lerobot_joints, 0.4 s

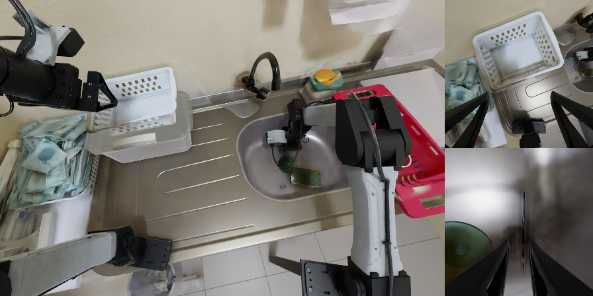R joints 10 149 98 -32 -4 -87, 460 -178 15, 9 9 -99, 99 13 10, 31. L joints 12 77 99 -85 5 12, 269 321 466, 47 1 -88, -1 -100 -2, 98. Camera 49 3 716, 47 11 -87, 13 -99 -6
{"right_j1.pos": 10.2, "right_j2.pos": 149.3, "right_j3.pos": 97.6, "right_j4.pos": -32.2, "right_j5.pos": -4.2, "right_j6.pos": -86.9, "right_grip.pos": 31, "left_j1.pos": 12.4, "left_j2.pos": 76.6, "left_j3.pos": 99.5, "left_j4.pos": -85.2, "left_j5.pos": 5.1, "left_j6.pos": 12.3, "left_grip.pos": 100}

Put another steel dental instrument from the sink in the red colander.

{"right_j1.pos": 10.4, "right_j2.pos": 149.9, "right_j3.pos": 97.2, "right_j4.pos": -29.8, "right_j5.pos": -4.1, "right_j6.pos": -86.7, "right_grip.pos": 0, "left_j1.pos": 12.4, "left_j2.pos": 76.6, "left_j3.pos": 99.5, "left_j4.pos": -85.2, "left_j5.pos": 5.1, "left_j6.pos": 12.3, "left_grip.pos": 100}
